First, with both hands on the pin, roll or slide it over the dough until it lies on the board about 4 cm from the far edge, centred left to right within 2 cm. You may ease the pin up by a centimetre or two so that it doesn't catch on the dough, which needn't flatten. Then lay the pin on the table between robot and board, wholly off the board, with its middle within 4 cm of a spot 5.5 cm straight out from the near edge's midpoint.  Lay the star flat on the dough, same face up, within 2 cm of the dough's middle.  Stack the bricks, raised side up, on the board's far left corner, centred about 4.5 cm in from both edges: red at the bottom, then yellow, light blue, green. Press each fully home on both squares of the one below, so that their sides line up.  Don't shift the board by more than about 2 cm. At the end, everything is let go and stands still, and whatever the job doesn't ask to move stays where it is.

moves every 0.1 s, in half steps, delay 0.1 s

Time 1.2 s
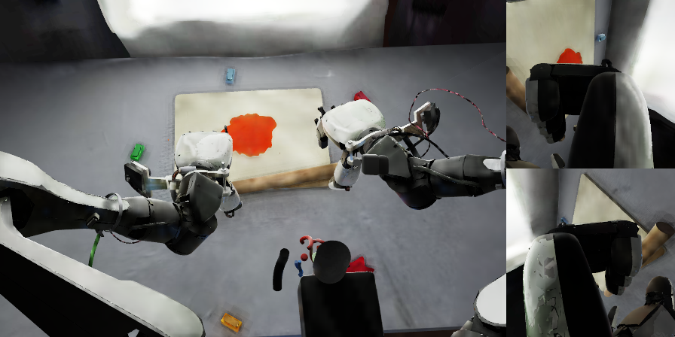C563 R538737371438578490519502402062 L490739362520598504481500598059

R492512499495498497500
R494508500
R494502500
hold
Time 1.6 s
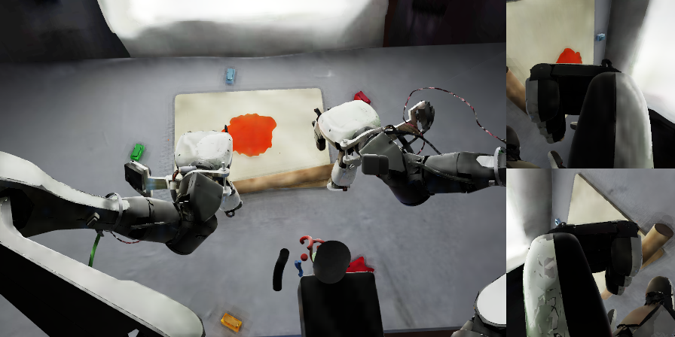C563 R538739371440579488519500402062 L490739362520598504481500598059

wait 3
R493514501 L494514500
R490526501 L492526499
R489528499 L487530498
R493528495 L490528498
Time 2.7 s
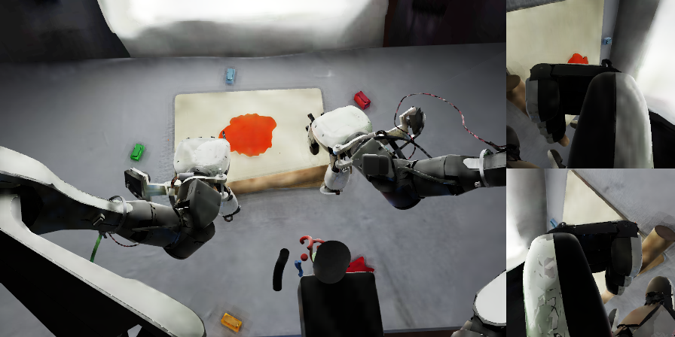C563 R535745372439578488519500402062 L489745362521598504480500598059

R503520497 L499518498
R502516499 L497514500
R502510499 L497508500
R500504497 L497504500
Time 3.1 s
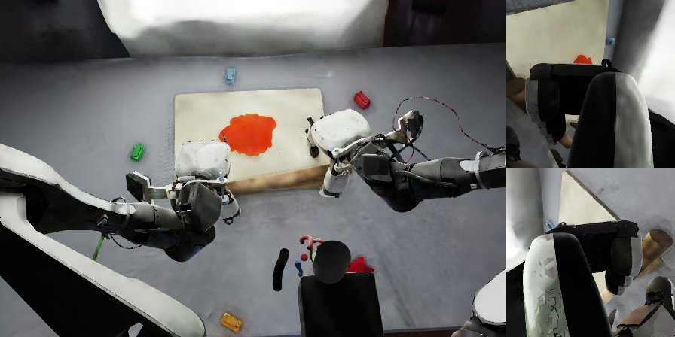C563 R535747372439579488519500402062 L489747362521598504480501598059

hold
hold
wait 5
R503502500500498500460 L500500500501498502460
R503502500500498500460 L500500500501498502460
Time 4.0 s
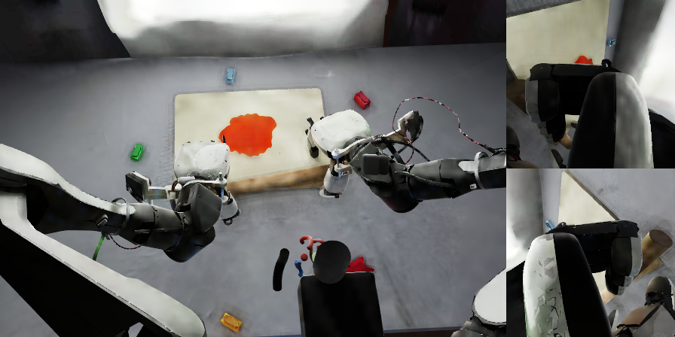C563 R535748372439579488520500402049 L489747362520598504480500598046

R502502499500500500467 L502500499500500500469
R501500502500500500487 L502500499499500498489
R501498502500500500492 L502500499499500498492
R501498502500500500492 L502500499500500500492
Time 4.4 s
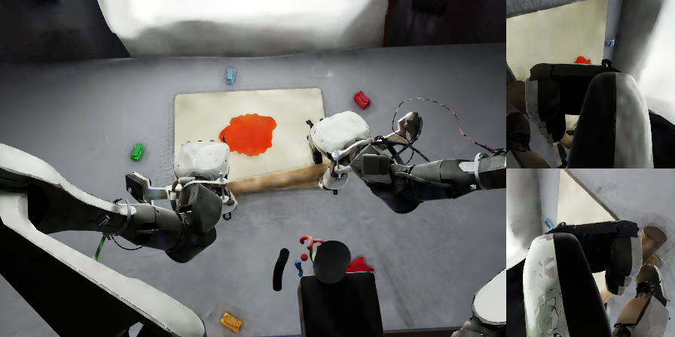C563 R535748371439578487520500402025 L489747362520598505479499598024

R501498502500500500492 L502500499500500500492
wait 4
R497490505 L498492504
R495482510500502500490 L495484510500502500490
R487484519500506500490 L482486526500506500490
R479486531503508500490 L473488542501508502490
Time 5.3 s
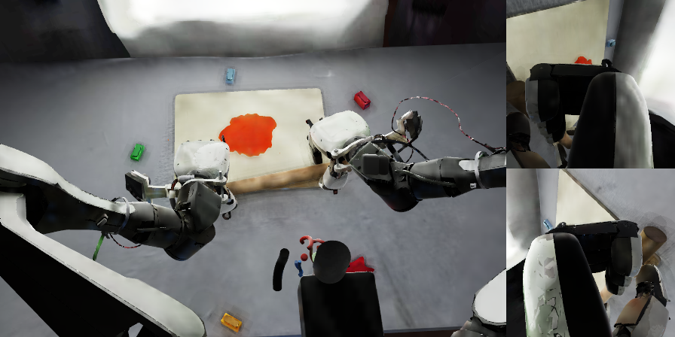C563 R535747372440579486519498402025 L488747363521598503481501598024

R470490545504512502490 L464492560501510502490
R462492554504514502490 L459494572501512502490
R470492542503510500490 L468494554501508502490
R474492543503510500490 L472494556501508502490
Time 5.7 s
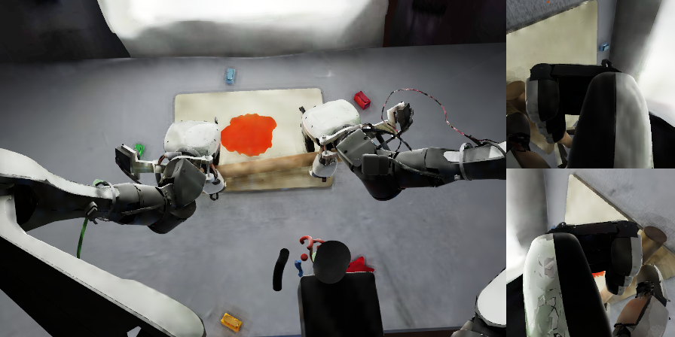C563 R530746379439579491512499401025 L483746373521598501488501599024

R475496548501512502490 L472496566501510502490
R478496545503510503490 L478496561503508500490
R482494553503508500490 L481496564503506500490
R485496563503506500490 L485498571
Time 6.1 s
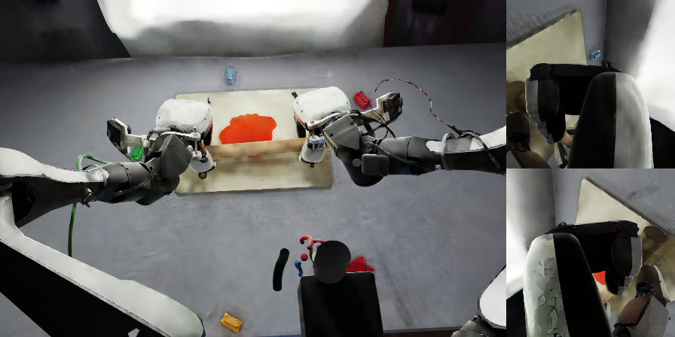C563 R527746386439579495507498400025 L479746383521598500494501600024

R489496552 L487496559501502502490
R487494559 L494494561
R488496566 L494496566
R492494555 L494496555
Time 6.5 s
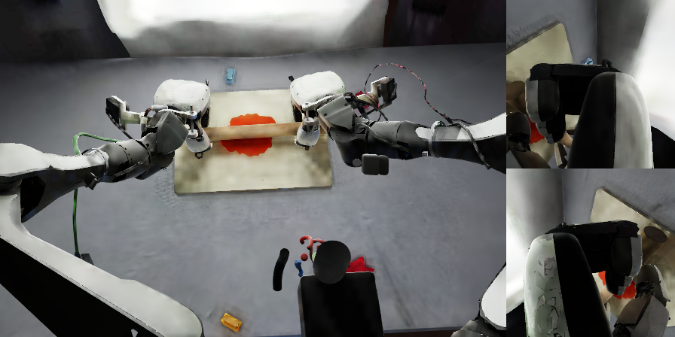C563 R525746397438579496505499400025 L478746395521598500496501600024

R492494549 L496496548
R492496543 L495500544
R491496545 L494498545
R492496531 L496498530
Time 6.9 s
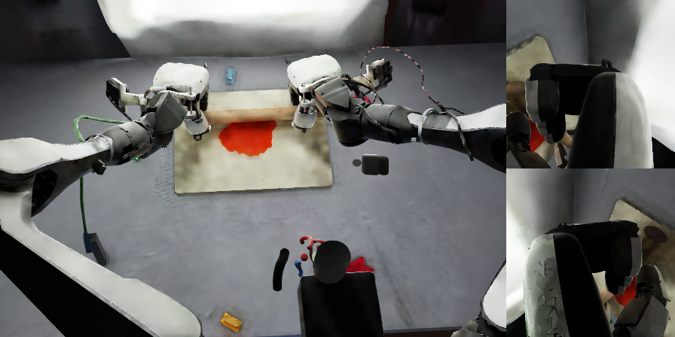C563 R524746405438579496505499400025 L477746402521598500495501600024

R494498526 L498500525
R494500524 L497502524
R497500524 L495500525
R497498521 L497500521
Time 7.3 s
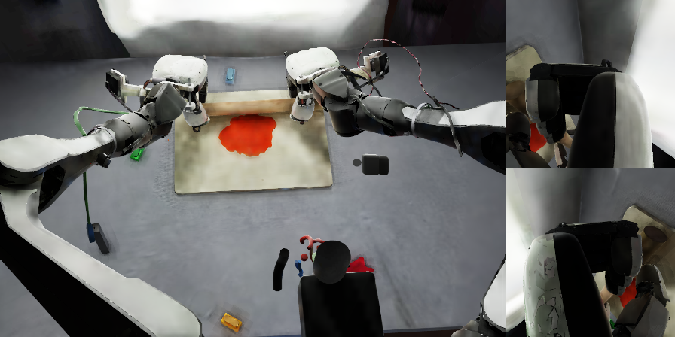C563 R524747409438579496505499400025 L477747406520598500496501600024

R495498515 L497500515
R496502511 L498504510
R497506508 L498508507
R498512507 L498512507
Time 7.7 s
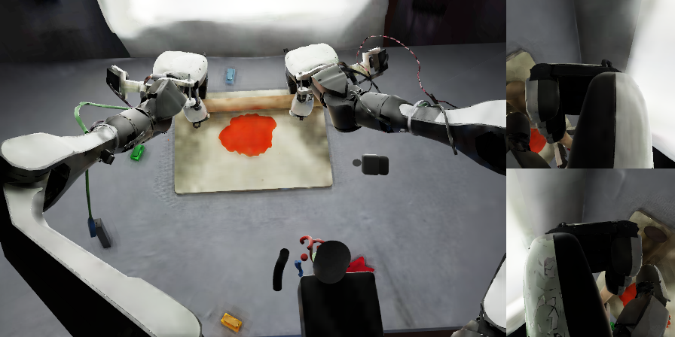C563 R524747411438579497505500400025 L476747409521598501496500600024

R498510504 L498510504
R496504501 L498506501
R497504500 L499504498
R497504497 L499504498
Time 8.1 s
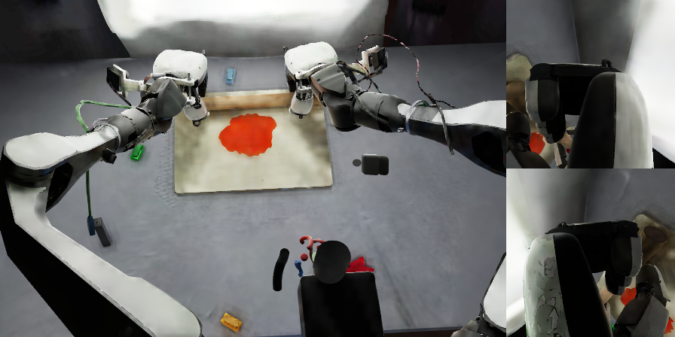C563 R524748412438579498505501400025 L476747410521598502495499600024

R497502497 L499504498
R497504497 L499504498
L499504498
R499504498 L499504498
R497504497 L499504498
R497504497 L499504498
R497502497
R497504497
R497504497
R497502497
R498480491 L499480493
R498456489 L500456487
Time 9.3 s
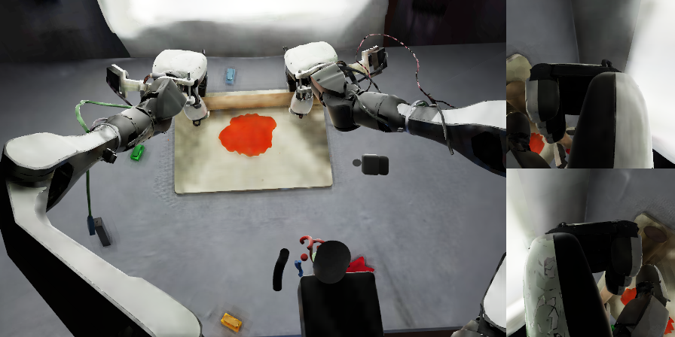C563 R524748411439579498504500400025 L476747409520598501495500600024

R500456463 L501454462
R500460448 L500458445
R502474441 L500470439
R504486434 L498480433
